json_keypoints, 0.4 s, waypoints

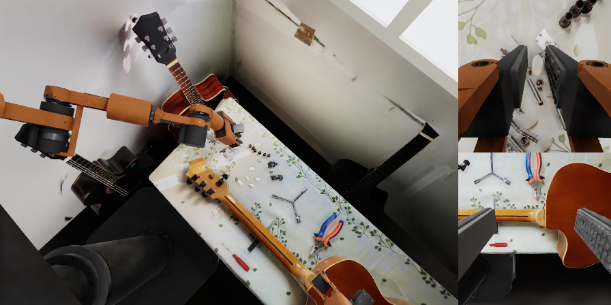R 377 -401 311, 24 2 -97, -1 -100 -2, 72. L 542 39 21, 27 -19 -95, -58 -81 0, 16. Camera 318 -137 979, 17 17 -97, 70 -71 0
{"right": {"points": [348.3, -403.1, 427.3, 377.8, -354.9, 311.8, 377.1, -446.9, 310.0]}, "left": {"points": [510.1, 62.0, 134.5, 531.3, 24.6, 21.0, 552.5, 54.2, 21.0]}}

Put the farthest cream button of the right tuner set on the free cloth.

{"right": {"points": [348.1, -403.1, 427.2, 377.8, -354.9, 311.9, 377.2, -446.9, 310.0]}, "left": {"points": [510.7, 62.2, 134.8, 536.0, 30.2, 21.4, 549.6, 49.1, 21.5]}}
